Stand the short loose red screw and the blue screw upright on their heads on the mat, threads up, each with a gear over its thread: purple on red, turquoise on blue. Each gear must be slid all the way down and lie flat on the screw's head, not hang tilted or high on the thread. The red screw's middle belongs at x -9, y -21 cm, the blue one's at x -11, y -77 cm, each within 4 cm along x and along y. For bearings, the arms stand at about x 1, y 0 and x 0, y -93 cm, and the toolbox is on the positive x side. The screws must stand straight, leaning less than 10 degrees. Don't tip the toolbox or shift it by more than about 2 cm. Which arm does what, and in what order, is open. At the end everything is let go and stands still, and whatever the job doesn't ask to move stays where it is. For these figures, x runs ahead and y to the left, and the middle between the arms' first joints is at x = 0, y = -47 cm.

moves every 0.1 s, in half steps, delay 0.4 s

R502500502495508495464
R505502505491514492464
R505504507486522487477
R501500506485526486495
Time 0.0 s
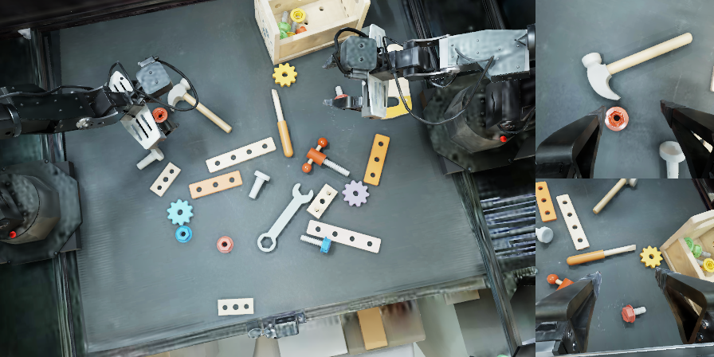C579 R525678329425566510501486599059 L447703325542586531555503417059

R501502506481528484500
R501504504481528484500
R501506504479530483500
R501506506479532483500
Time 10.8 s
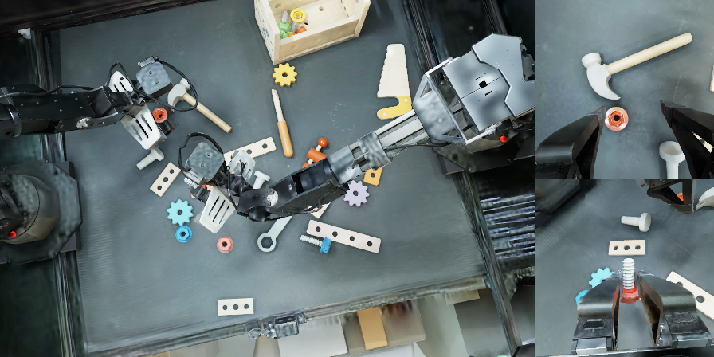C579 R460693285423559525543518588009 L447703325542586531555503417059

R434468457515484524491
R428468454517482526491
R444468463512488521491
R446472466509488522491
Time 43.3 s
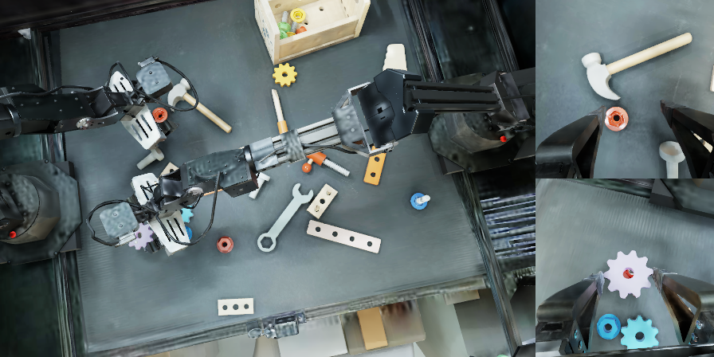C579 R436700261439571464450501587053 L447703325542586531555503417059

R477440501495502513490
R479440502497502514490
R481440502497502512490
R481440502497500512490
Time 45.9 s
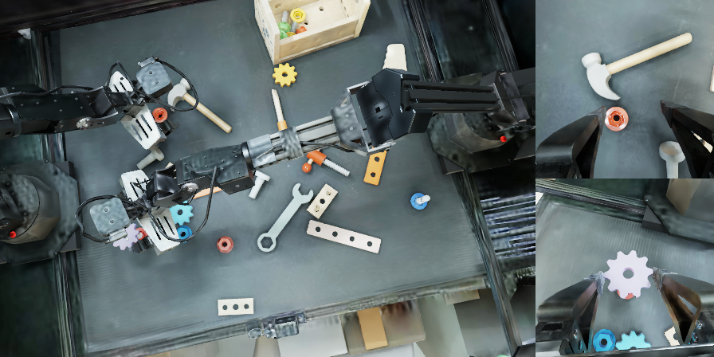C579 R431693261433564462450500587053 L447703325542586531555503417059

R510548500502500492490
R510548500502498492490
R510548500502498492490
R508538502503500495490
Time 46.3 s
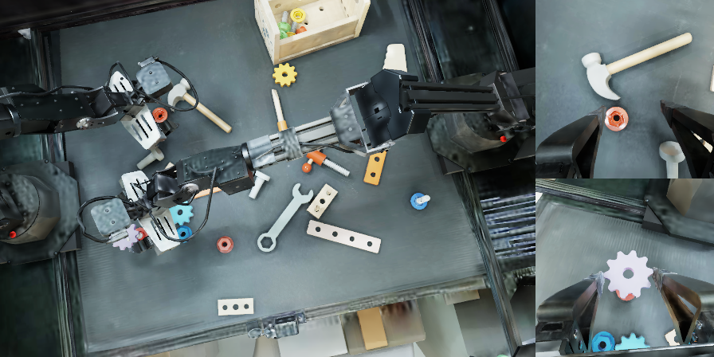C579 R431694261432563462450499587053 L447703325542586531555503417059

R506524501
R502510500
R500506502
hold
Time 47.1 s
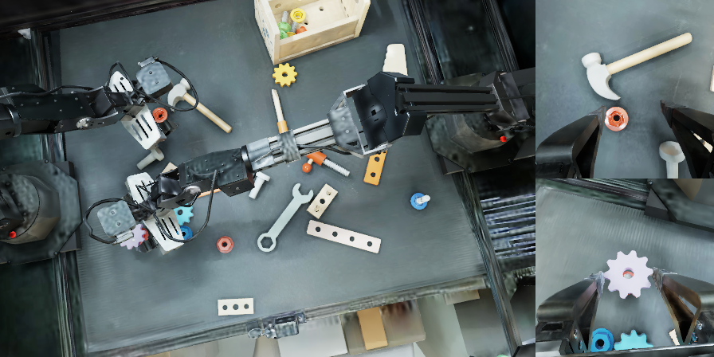C579 R432700262435566463450499586053 L447703325542586531555503417059

R504502499
R504506501
R502502498500500500490
R503498497
R500498498
R500500498500498498490
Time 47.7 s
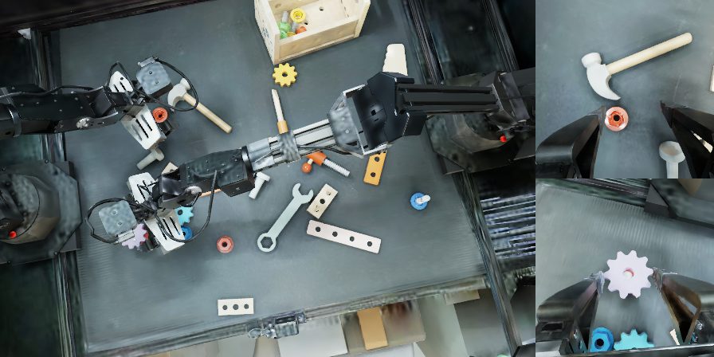C579 R432702262435566463450500587053 L447703325542586531555503417059

R500500498
R500502498
R497496497
R496496499
R497498497
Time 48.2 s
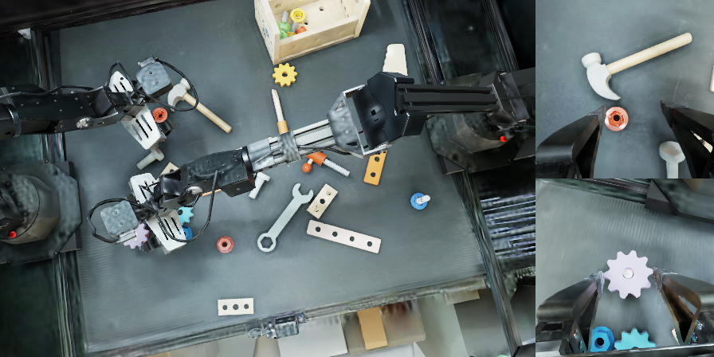C579 R433703262436567463450500587053 L447703325542586531555503417059

R497496497
R497494497
R496494499
R497494497
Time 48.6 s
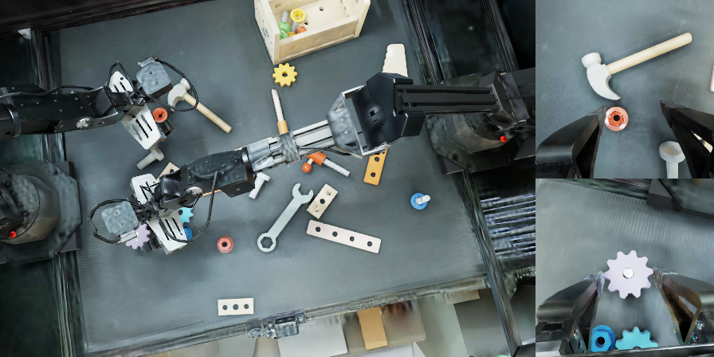C579 R433704262436567463450501587053 L447703325542586531555503417059

R496494499
R498494498
R498492500
R498494498
R498494498
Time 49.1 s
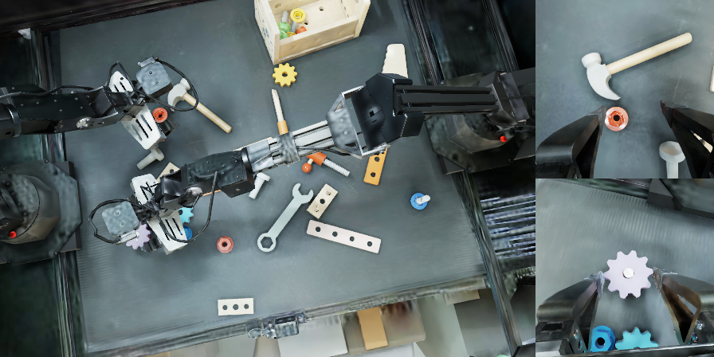C579 R433704262436567463450501587053 L447703325542586531555503417059

R498494498
hold
R498496502
hold
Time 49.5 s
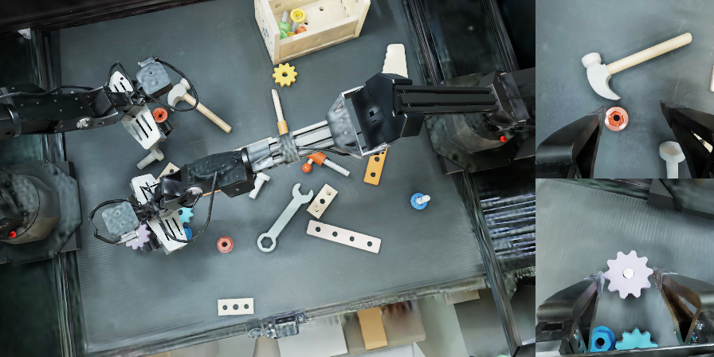C579 R433704262436567463450501587053 L447703325542586531555503417059

hold
hold
hold
R500504502
R500510500
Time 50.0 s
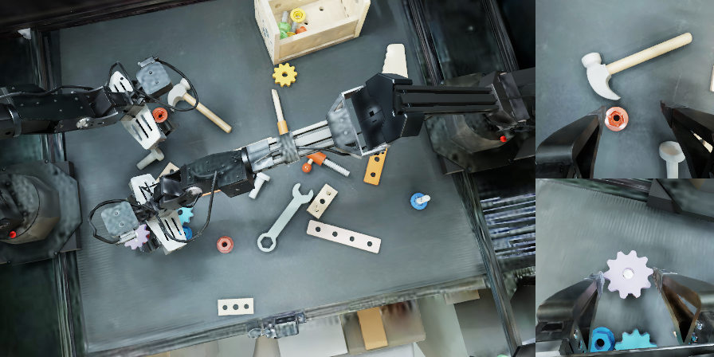C579 R433704262436567462450500586053 L447703325542586531555503417059

R502516500
R500524500
R502524502
R503528503
R504530501500500500490
R506530501
R507536504
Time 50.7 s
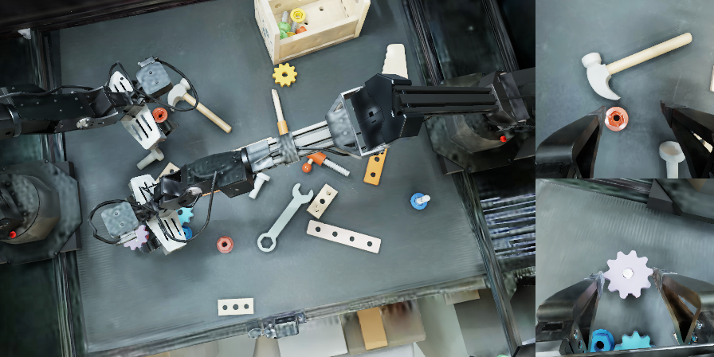C579 R432704261435566462450500586053 L447703325542586531555503417059

R508536502
R508538502
R507532504
R507526504
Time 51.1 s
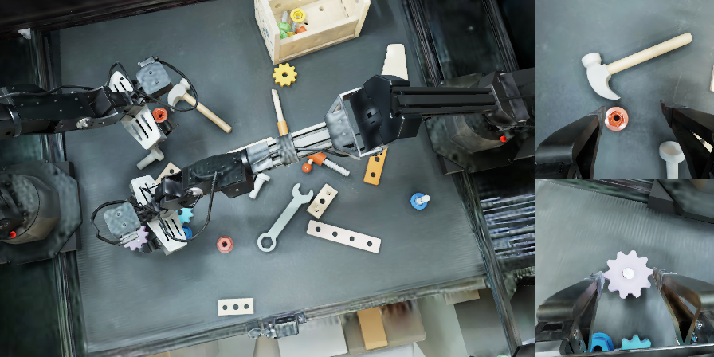C579 R432706261434565462449499586053 L447703325542586531555503417059

R507520504
R507520504
R507520504
R506518501
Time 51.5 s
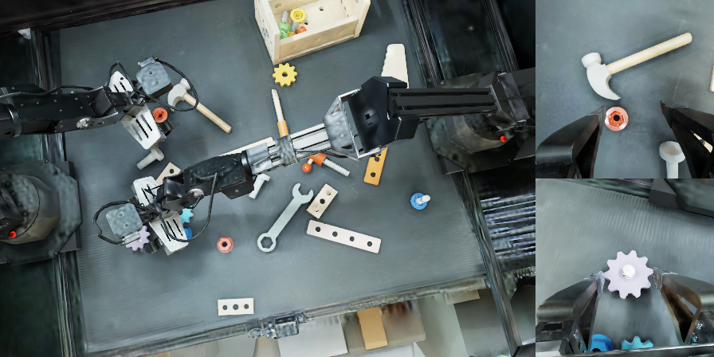C579 R432708261434565462449500586053 L447703325542586531555503417059

R504512501
R502506500
hold
hold
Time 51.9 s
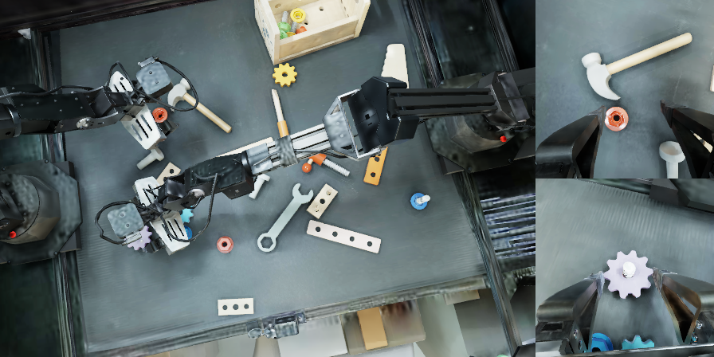C579 R432709261435565462450500586053 L447703325542586531555503417059

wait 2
R502500500500500500514 L494480509503496497500
R502500498500500500506 L488462518503492495500
R502502500500500500505 L479442530506488493500
R498494498 L470432543506484493500
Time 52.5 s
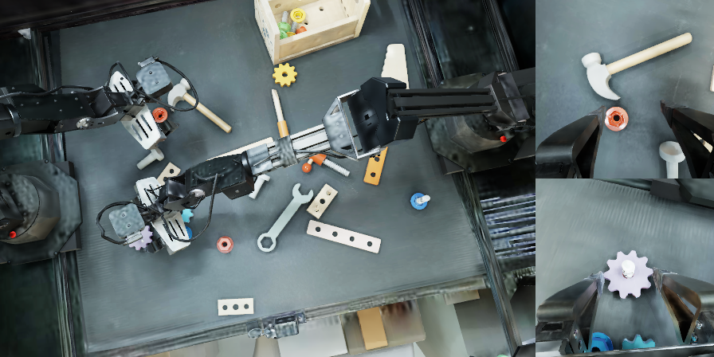C579 R433710261435566462450500586053 L447703325542586531555503417059

R498490498 L471426547508482491500
R498470502 L465418556506478493500
R498444502 L460412561505476495500
R512432513500494500500 L463426558503478497500
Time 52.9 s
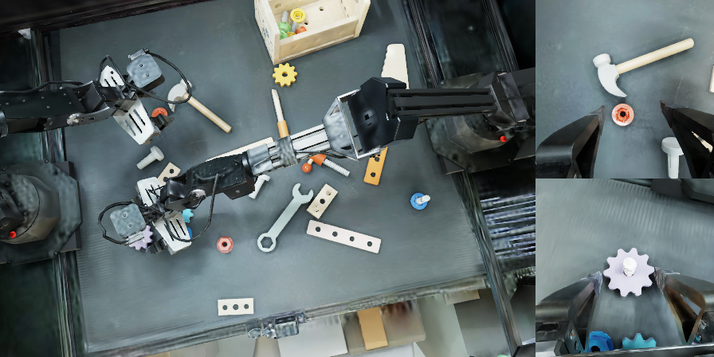C579 R433711262435566462450500586058 L444697327542584534559503419059

R522418519502488502500 L469444549502482498500
R536426532502484500500 L483466529500488500500
R542442542503482497500 L495480515
R548456545503482497500 L500488508
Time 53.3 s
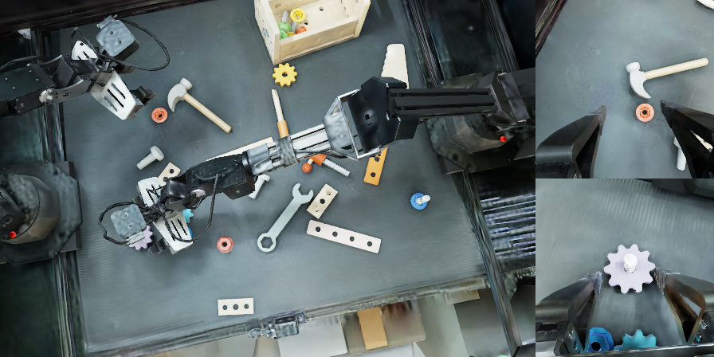C579 R434711262437568462449500586058 L438684336540582541568503427059

R550468543503484497500 L500490508
R535474526500490498500 L503492507
R527488518498492500500 L503492507
R524498513498492500500 L501494504
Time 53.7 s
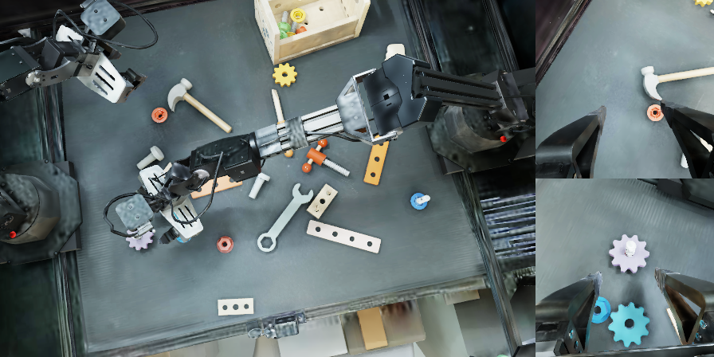C579 R441703266443570457439498579058 L435680340537583543573503431059

R521502515498494500500 L499496504
R513496515 L499496504
R506494510
R503494505
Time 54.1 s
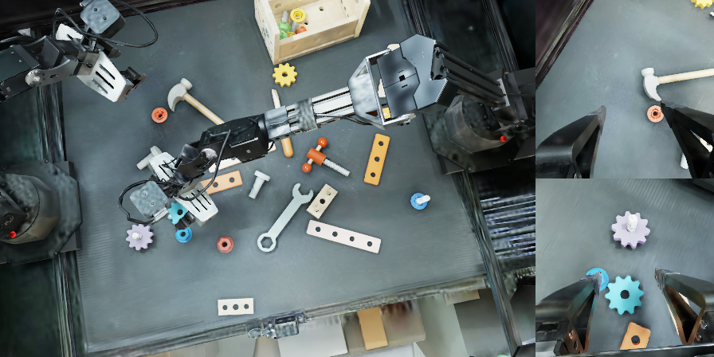C579 R448703271448572454432498574058 L435679340537582543573503431059

R502496502
R499496504
R500498502
R502502502500500502500
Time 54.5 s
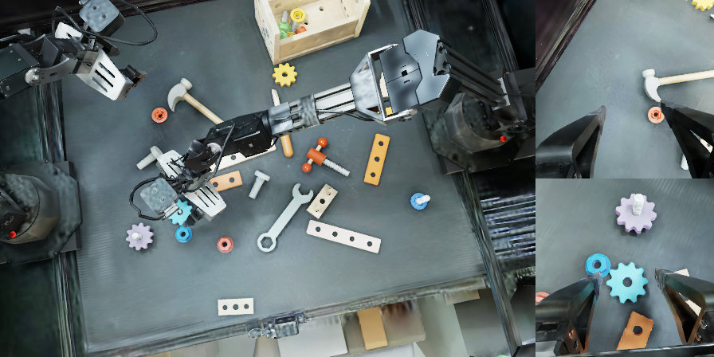C579 R451707273450573453431499572058 L435679341537582544573503432059

R501502504
hold
hold
hold
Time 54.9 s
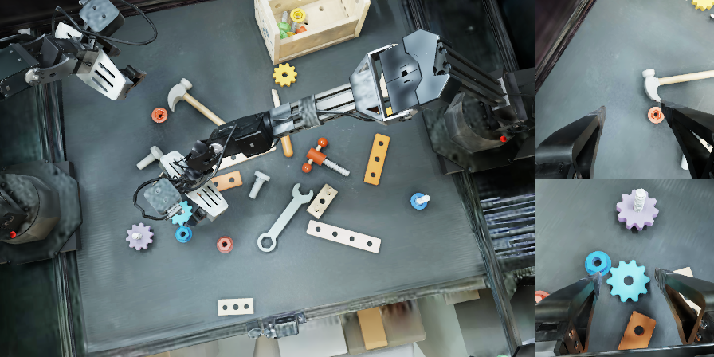C579 R452708273450572453431499572058 L435679341537582544573503432059

R499496504
R500496502
R498494502
R498496502
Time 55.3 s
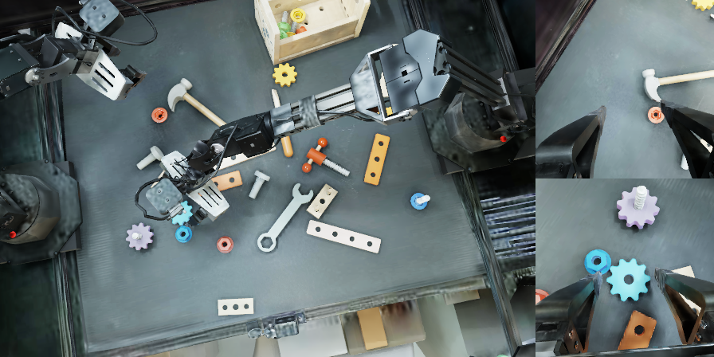C579 R452709273449572453430498572058 L435679341537582544573503432059

hold
R500496498
hold
R498494500
R500496502
R498496502
R498496500
R500496500
hold
R498502502500500498500
R499508504
R499512504
R497516503500500498500
R497514503
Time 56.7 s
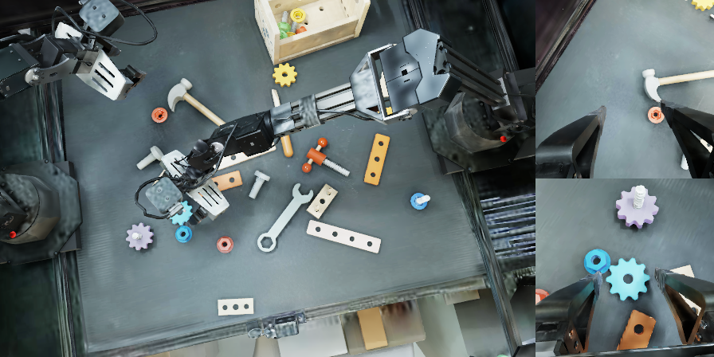C579 R452709273450572453431499572058 L435679341537582544573503432059

R498514502
R498514502
R496514501
R498516502
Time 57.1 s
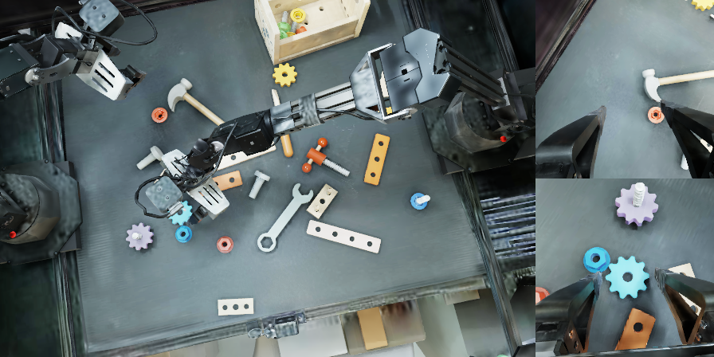C579 R452709274450573453431499572058 L435679341537582544573503432059

R500512500
R500506498
hold
hold
hold
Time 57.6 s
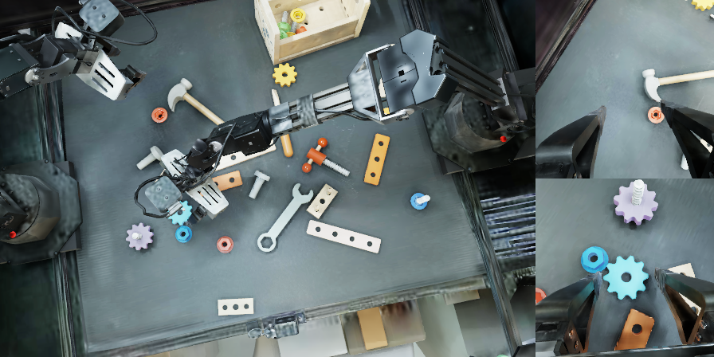C579 R452710274451573453430499572058 L435679341537582544573503432059

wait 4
R502506500
R504514499500498498500
R504514499
R506516499501498496500
R504516499
R504510501
R502504498
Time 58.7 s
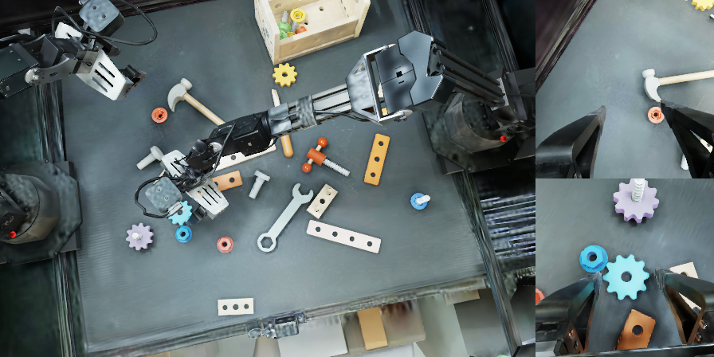C579 R452712274451573453430500572058 L435679341537582544573503432059

hold
R502504500
hold
hold
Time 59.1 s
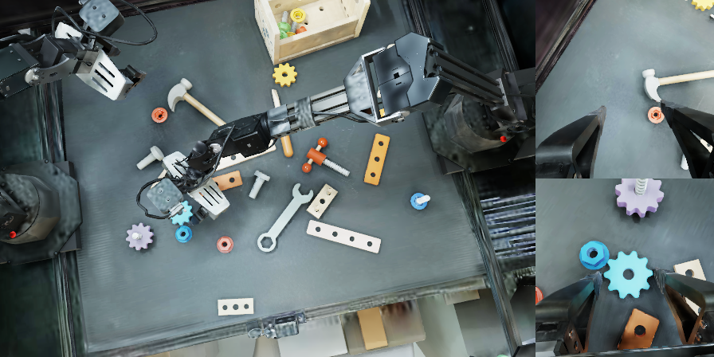C579 R452713274452574453430500571058 L435679341537582544573503432059

hold
R502504500
hold
hold
R502506500
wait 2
R502500500500500500484
R502500500500500498484
R502498500500500498489
R500494502500500500490
R504470499500500502490
R504444499500498502490
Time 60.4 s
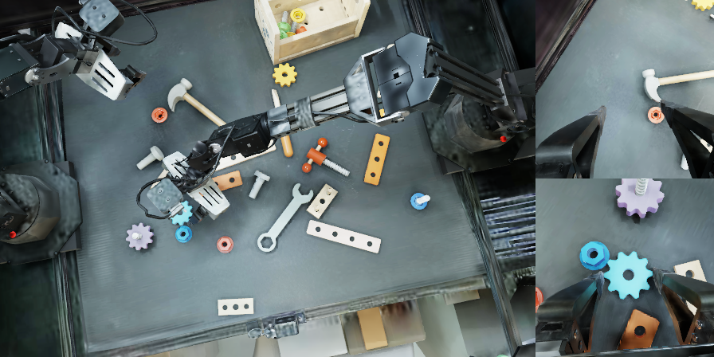C579 R452713274452574453430500571053 L435679341537582544573503432059

R529422496503488505490
R548404496507480508490
R565410492509474508490
R576428490509470506490
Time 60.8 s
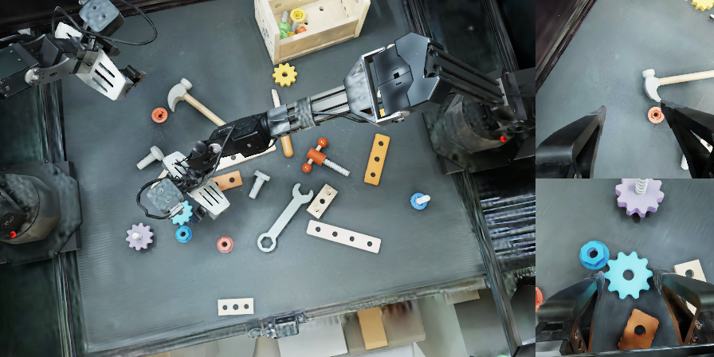C579 R453713274453574453430500571052 L435679341537582544573503432059

R570446490507474504490
R572456491506474501490
R578460490506472501490
R576464490506474501490
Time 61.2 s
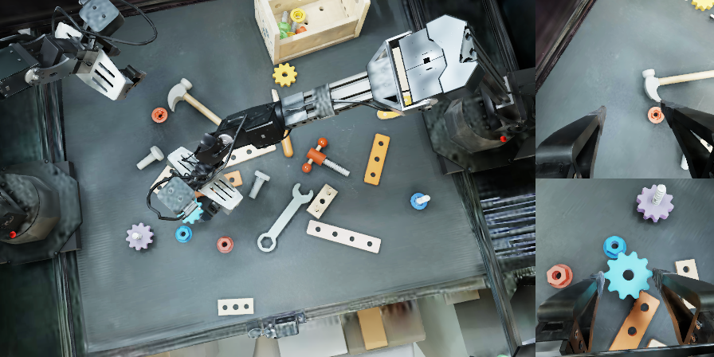C579 R461702274457575450422496562052 L435679341537582544573503432059

R580468491506474499490
R584470489506470499490
R582472489506470499490
R587478486504470499490
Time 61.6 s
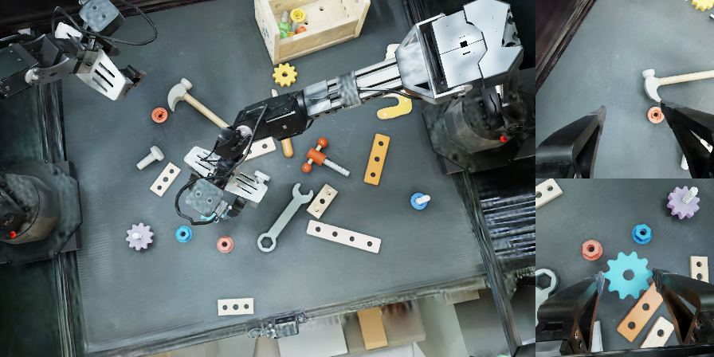C579 R473697273465578448413493548052 L435679341537582544573503432059

R591480487504470499490
R590482489502472498490
R592486491502472498490
R594488492502470498490
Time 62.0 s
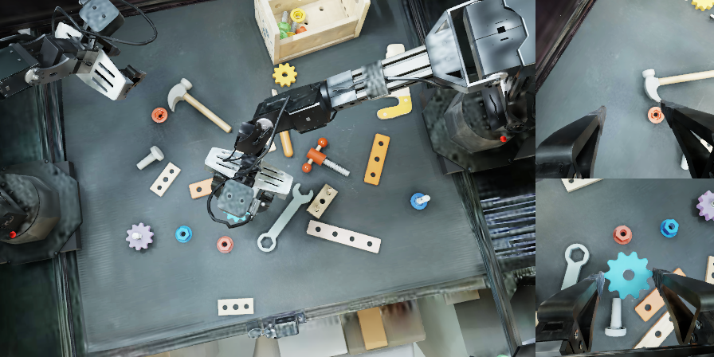C579 R486693273474580446406491533052 L435679341537582544573503432059

R594490492503470497490
R596490492501470496490
R597494494501470496490
R599496497501470496490
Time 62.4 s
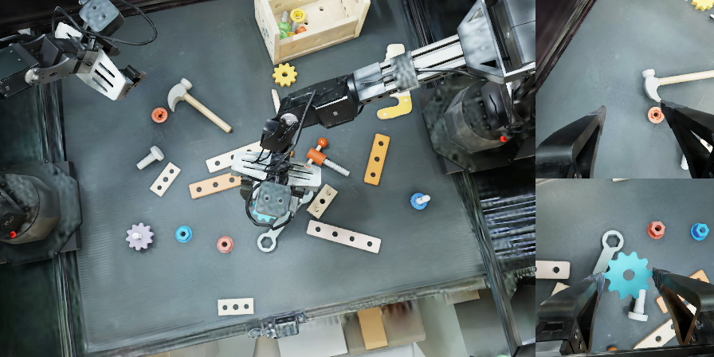C579 R500691273483581444402490516052 L435679341537582544573503432059

R599498497501470496490
R599500497501470496490
R598502499499470494490
R572504497499480494490
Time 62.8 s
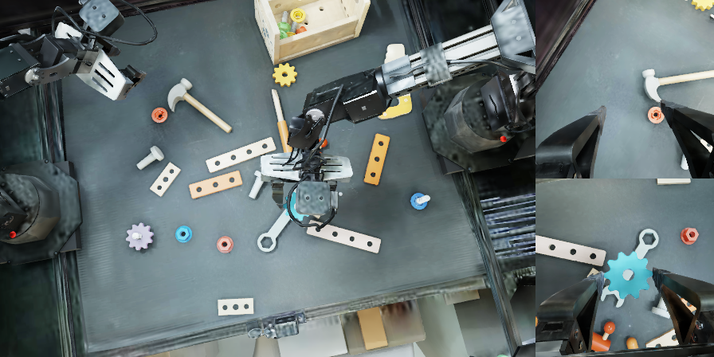C579 R515689274493582443400491498052 L435679341537582544573503432059

R572504499499480494490
R584506502499476494490
R598506501497470493490
R572504499497480493490
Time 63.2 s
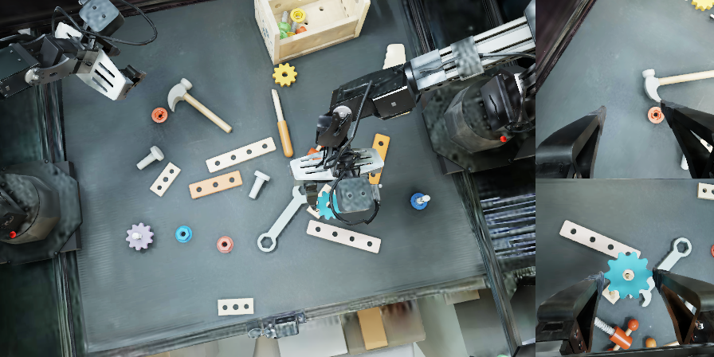C579 R529688274503582443402491482052 L435679341537582544573503432059

R573508501497480493490
R583510504497476493490
R595510504498472491490
R573510503498480491490
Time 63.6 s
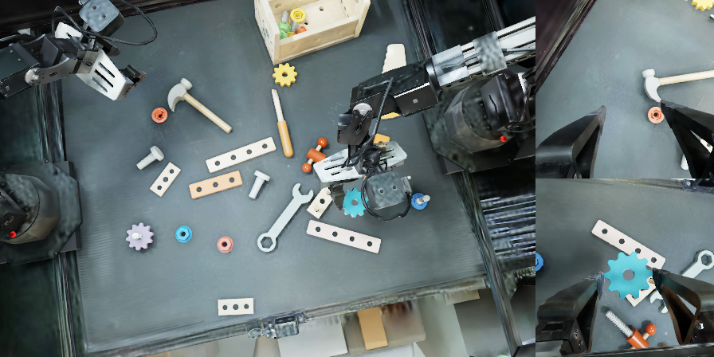C579 R540688275511581443405491469052 L435679341537582544573503432059

R575512504498480489490
R585514506496478489490
R592514508496476489490
R574512506498480489490
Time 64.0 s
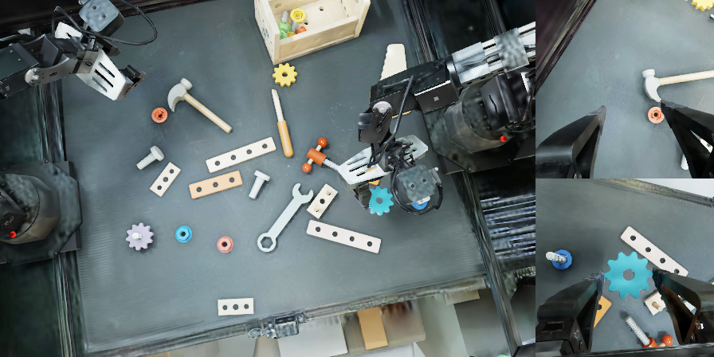C579 R552688276519580444410491458052 L435679341537582544573503432059

R565516504499482487490
R560518505499484485490
R558518504499486485490
R550516505499488485490
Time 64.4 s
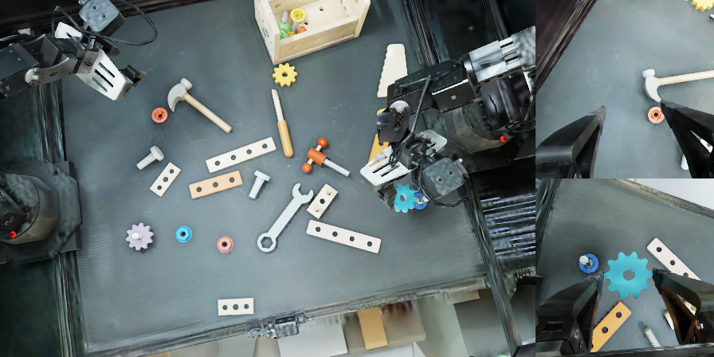C579 R563689277527579444415492448052 L435679341537582544573503432059

R544514503499490485490
R540512503499490487490
R535512501501492488490
R528516502501494488490
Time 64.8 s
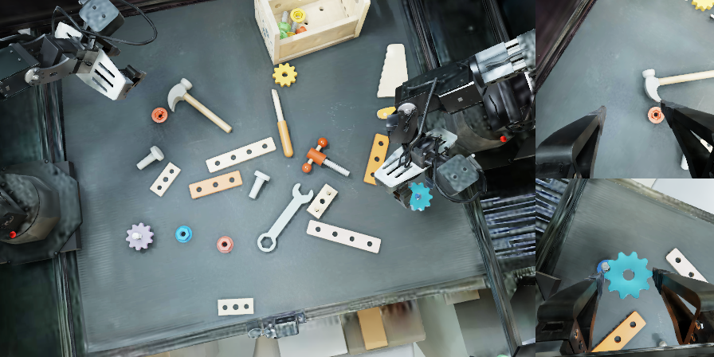C579 R570691278534577446419494442052 L435679341537582544573503432059

R524520501501496488490
R524522501501496486490
R522522501503498486490
R520518500503498488490
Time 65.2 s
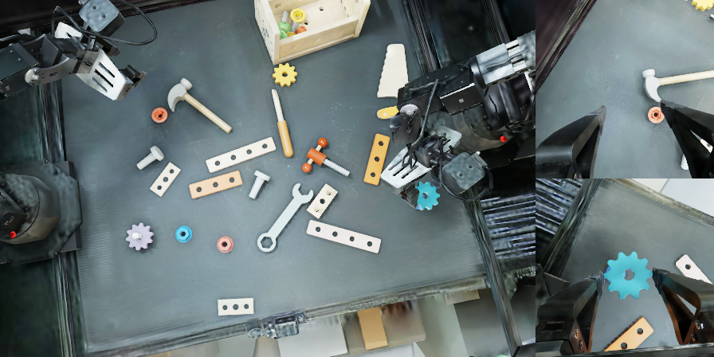C579 R574692279537576446421495439052 L435679341537582544573503432059

R518512500500498490490
R517508498500498492490
R519508498500498492490
R518508500502498490490
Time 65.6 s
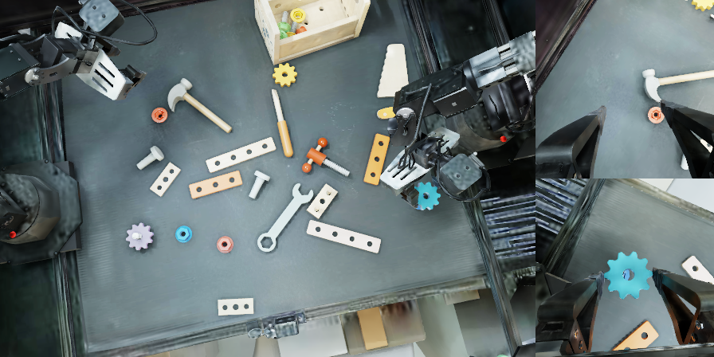C579 R575694279540575447422498438052 L435679341537582544573503432059

R518506500502498492490
R516504499502498492490
R510504500
R506502501
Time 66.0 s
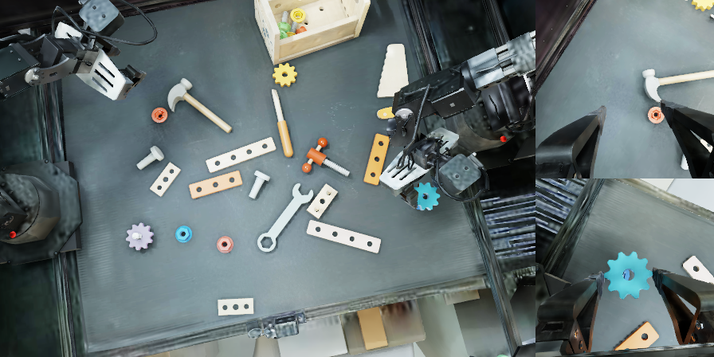C579 R575694279540574447422498438052 L435679341537582544573503432059

hold
hold
hold
hold
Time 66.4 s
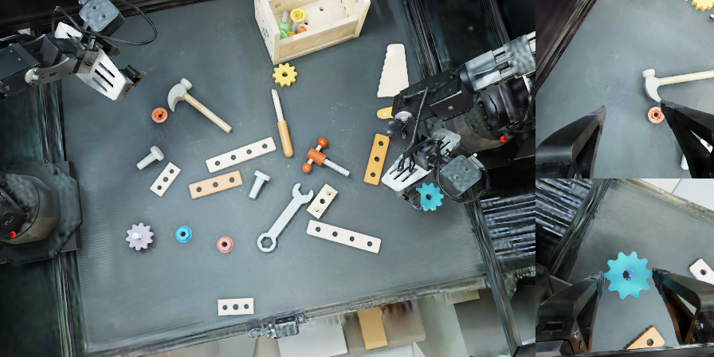C579 R577695279543573448423500437052 L435679341537582544573503432059

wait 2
R498502500
R498504500
R498508500
R498508500
R498506500
R498504500
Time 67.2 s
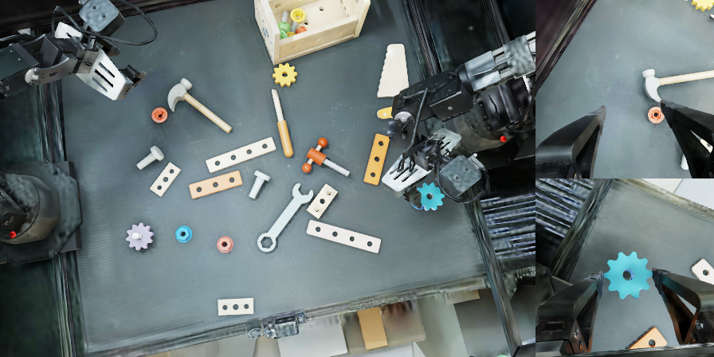C579 R577695279544573448422501437052 L435679341537582544573503432059

hold
hold
hold
hold
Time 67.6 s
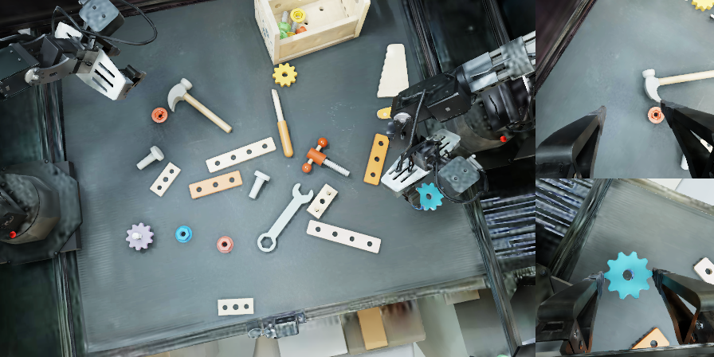C579 R577696279544573448422502437052 L435679341537582544573503432059

hold
R500502500
R502506500500500498490
R504506501501500496490
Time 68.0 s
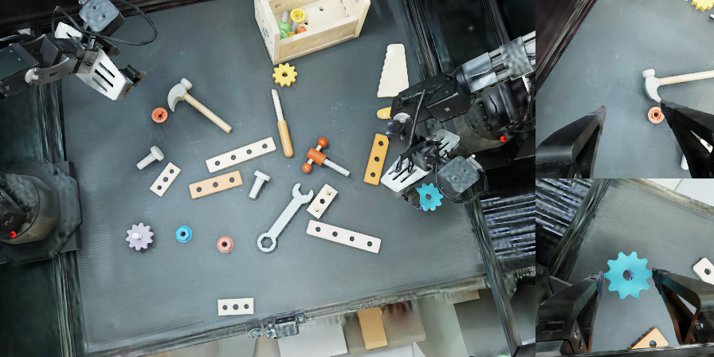C579 R577697279544573448422502437052 L435679341537582544573503432059

R502506500501500494490
R504506499501500494490
R504508499501500494490
R502506500
R502506500501500496490
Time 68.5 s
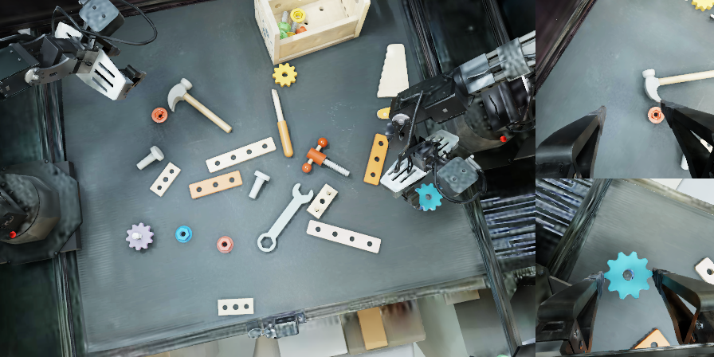C579 R577697279545573448422503437052 L435679341537582544573503432059

R502506500
R500508500
R500504500
hold
